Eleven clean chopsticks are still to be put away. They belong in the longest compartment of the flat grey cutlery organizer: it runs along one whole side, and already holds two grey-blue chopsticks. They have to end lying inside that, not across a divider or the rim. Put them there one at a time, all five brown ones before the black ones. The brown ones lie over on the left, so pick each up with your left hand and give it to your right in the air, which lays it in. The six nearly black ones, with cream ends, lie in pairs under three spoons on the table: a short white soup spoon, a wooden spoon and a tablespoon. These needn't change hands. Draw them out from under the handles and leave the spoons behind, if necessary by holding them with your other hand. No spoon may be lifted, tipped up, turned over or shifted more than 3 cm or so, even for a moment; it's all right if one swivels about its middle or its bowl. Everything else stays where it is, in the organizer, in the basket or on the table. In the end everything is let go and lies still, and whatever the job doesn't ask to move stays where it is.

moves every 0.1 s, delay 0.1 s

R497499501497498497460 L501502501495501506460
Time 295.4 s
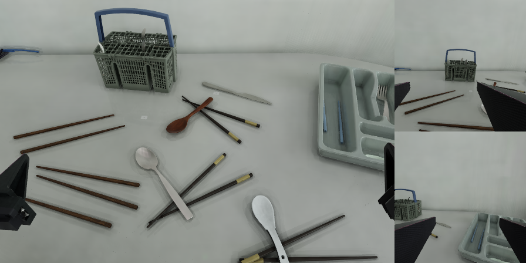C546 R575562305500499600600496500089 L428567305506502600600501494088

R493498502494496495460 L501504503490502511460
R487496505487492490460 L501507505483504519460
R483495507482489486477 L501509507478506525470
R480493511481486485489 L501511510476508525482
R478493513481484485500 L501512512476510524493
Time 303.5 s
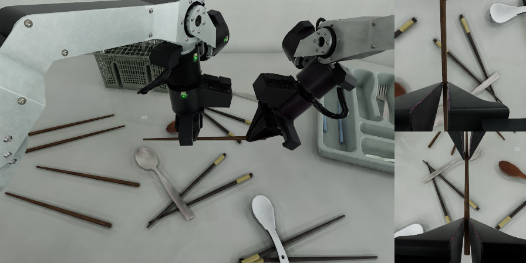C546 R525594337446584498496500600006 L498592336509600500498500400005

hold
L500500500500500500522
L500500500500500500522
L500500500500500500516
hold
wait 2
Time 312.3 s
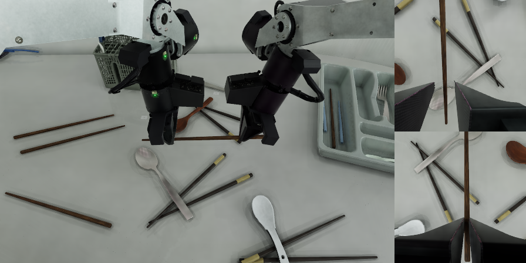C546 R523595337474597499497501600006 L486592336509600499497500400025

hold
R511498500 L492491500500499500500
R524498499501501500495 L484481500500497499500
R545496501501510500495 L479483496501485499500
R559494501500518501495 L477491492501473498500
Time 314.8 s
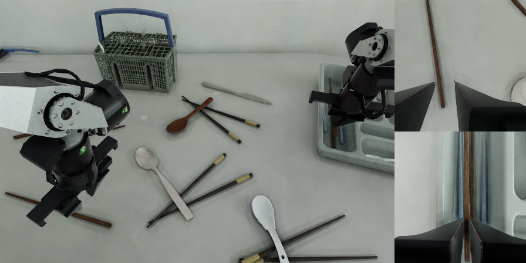C546 R584610360506596526596502470006 L446604305477597511538499592025

R502502500 L493504494499490501500
R502500501 L496502497499497501500
R502499501 L498501499
R502499501
hold
hold
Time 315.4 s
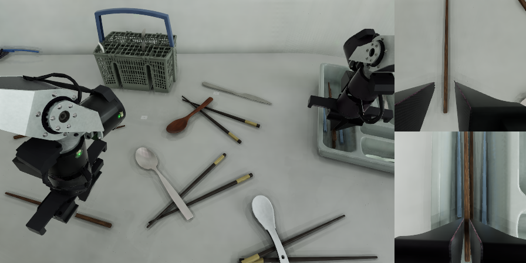C546 R584610360506597525595501470006 L445604304475597509531499595025

hold
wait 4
R500500500500500499514 L499508500
R500500500500500499510 L498516501500501500500
R499500500500500500507 L497524499
L497527499499502501500
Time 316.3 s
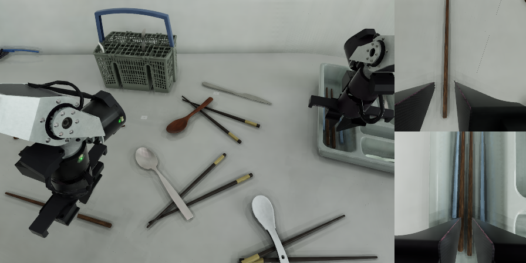C546 R585610360507596525595501470016 L444609304475596509530499595025

R499494500 L497523498
R499489500 L498518498
R500477500 L499509498499501500474
R500468501 L500505499499501500474
R496462501502497500517 L498505495498501500487
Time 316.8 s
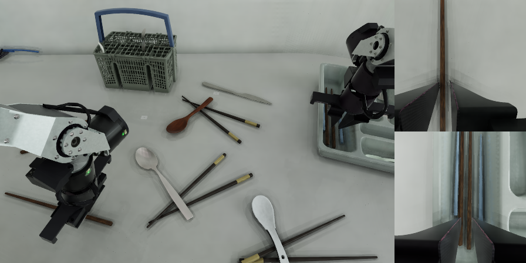C546 R585604359507597524595500469016 L444615306475596511531497595005

R493461500502494500517 L498505494497501500495
R485471496501487500510 L500493493497501500495
R478480495501482501500 L503482492497501501495
R472489491500479501500 L513469494499506500495
R470493488499477500500 L523462499502512498495
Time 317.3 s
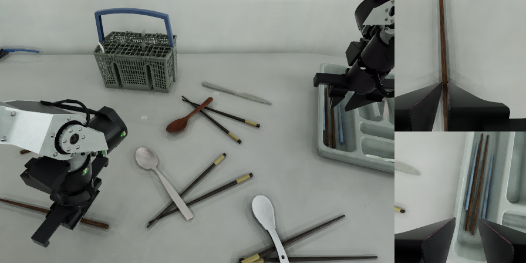C546 R578592358502596528600501492032 L444610302473596506533503594005

R469494487499476500500 L527471499503524498495
R469494487500475500500 L527483499502534498495
R470493487500476500500 L525490497501538498495
R469493487499476501500 L522493497501538498495
R469493487499476501500 L520493499501537498495
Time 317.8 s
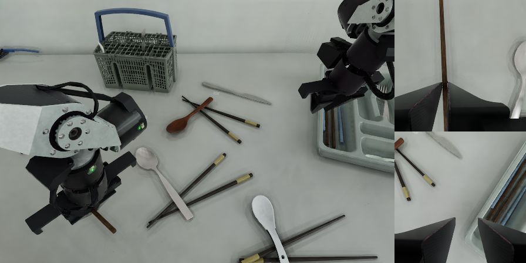C546 R564589353491596526594500534032 L454602302481596519577502563005

R470494488500476500500 L518493501501537498495
R470494488500476500500 L517492504501537498495
R469494487499476500500 L516492506501537498495
R470493487499476500500 L515493510501537498495
R470492488500475501500 L514493512501537498495
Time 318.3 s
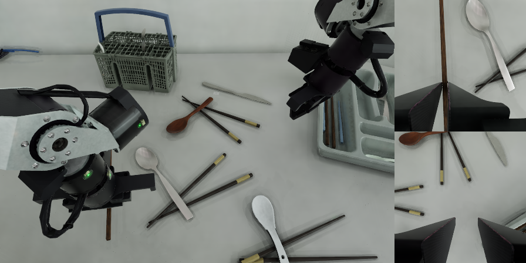C546 R550587347482597519572500569032 L462599304498597526600502500005

R470493489500476501500 L514492517501536498495
R470493489500476500500 L515491520501535498495
R469493489500475500500 L516492525501535498495
R469494488499476500500 L517494526500536499495
R469495488499476500500 L518494529500536499495
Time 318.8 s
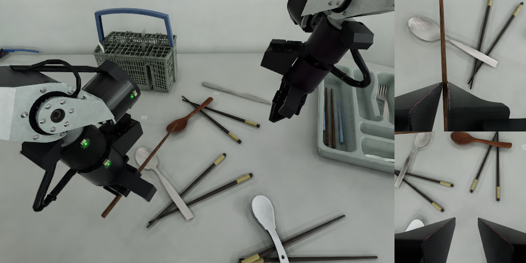C546 R536583342476596510537499593032 L469596313516596521578501438005

R469495489499476500500 L520494531500536499495
R472497490499478501500 L522495534500535499495
R474498491499479501500 L525495535499535500495
R479507493499485500500 L527496536499535500495
R482516495499490500500 L529496537500534499495
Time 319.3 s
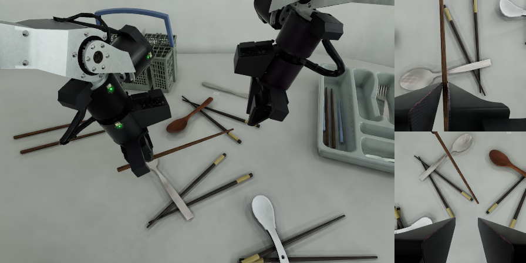C546 R523582338473596501502499600032 L479593328525597507524501403005

R488525496499494500500 L524498530500525499495
R491530497 L519499522499517499495
R495526496 L511500511499509499495
R497520496 L506500506
R499513498 L503500501
